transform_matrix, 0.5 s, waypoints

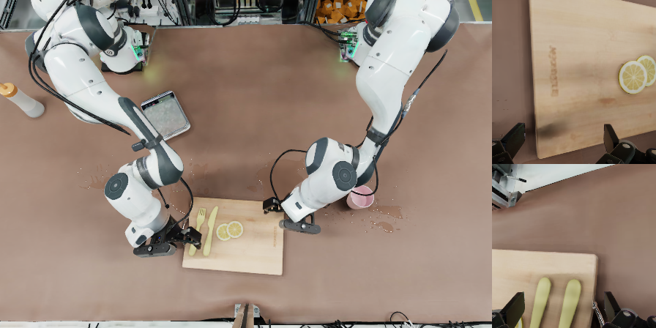R 790 -185 61, 36 34 -87, 7 -94 -34, 85. L 681 108 62, 9 -38 -92, -12 -92 37, 85. Camera 861 26 1043, -34 -2 -94, 0 100 -2
right matrix: 0.931 0.068 0.358 0.790 -0.064 -0.937 0.343 -0.185 0.359 -0.342 -0.868 0.061; gripper: 0.085
left matrix: 0.989 -0.116 0.094 0.681 -0.073 -0.923 -0.379 0.108 0.130 0.368 -0.921 0.062; gripper: 0.085

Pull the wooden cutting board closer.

right matrix: 0.925 0.089 0.370 0.799 -0.057 -0.929 0.366 -0.178 0.376 -0.359 -0.854 0.051
left matrix: 0.989 -0.112 0.097 0.686 -0.064 -0.915 -0.398 0.101 0.134 0.388 -0.912 0.049
